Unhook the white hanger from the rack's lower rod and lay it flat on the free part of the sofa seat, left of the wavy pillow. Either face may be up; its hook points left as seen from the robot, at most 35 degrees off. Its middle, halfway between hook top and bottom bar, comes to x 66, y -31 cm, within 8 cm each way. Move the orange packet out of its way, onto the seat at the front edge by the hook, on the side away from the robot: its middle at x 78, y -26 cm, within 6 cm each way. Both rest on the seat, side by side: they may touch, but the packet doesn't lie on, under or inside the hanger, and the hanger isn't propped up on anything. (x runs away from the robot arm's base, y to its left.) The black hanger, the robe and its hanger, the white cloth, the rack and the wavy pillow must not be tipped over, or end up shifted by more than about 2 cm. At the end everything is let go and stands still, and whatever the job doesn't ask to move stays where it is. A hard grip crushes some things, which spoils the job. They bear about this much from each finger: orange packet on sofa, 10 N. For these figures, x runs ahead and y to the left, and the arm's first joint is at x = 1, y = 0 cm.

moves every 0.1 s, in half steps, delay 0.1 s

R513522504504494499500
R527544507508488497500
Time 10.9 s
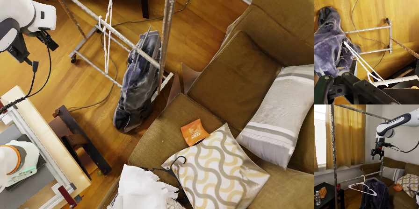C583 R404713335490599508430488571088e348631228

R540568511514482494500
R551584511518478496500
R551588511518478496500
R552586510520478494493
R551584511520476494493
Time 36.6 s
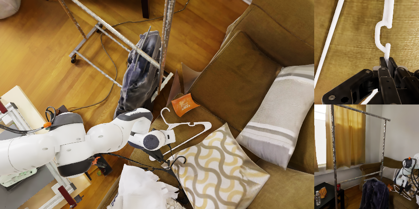C583 R514864249520598508419511558008e429715242

R489530494497502508492
R489528494497502508492
R492524497497502506492
R496516499
R499508501
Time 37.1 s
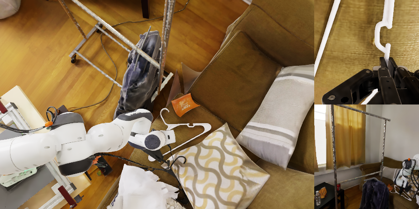C583 R512868248517598507419509559008e428718242

hold
hold
R500496500
R500496500
R500496500
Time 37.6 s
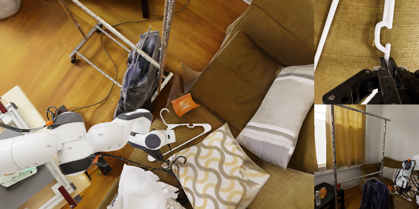C583 R512869248516598506420509559008e428720243

R500496500
R500496500
R500496500
R500496500
R500496500
R500496500
R500496500
R500496500
R500496500
R500496500
R500496500
R500494500500500500514
R500492500500500500513
R497484500500500500507
R497476500
R492458497500500500519
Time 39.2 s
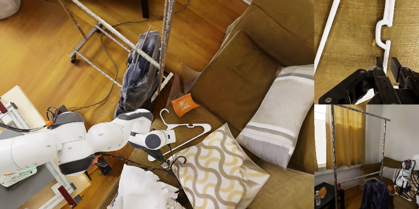C583 R512869248516598506420509559019e428719243

R487442496500500500524
R479418490500498500533
R470400487500498500524
R459382479500498500524
R448372470500498500515
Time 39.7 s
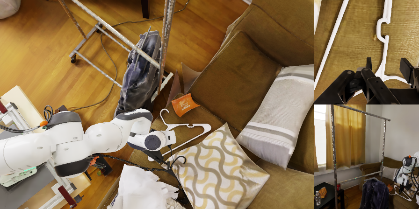C583 R512860247516598506420509559047e429710242

R439366465501498499517
R433364462501498499510
R429364461501498499517
R429362461500498500510
R436378468500498500513
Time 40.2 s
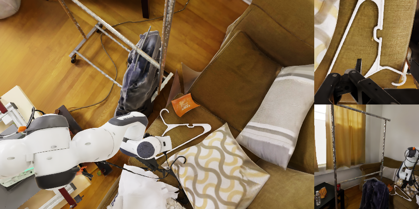C583 R506838240516598507420509559075e425687238

R443392475500498500505
R458428483
R472458489
R482480493
R491494494
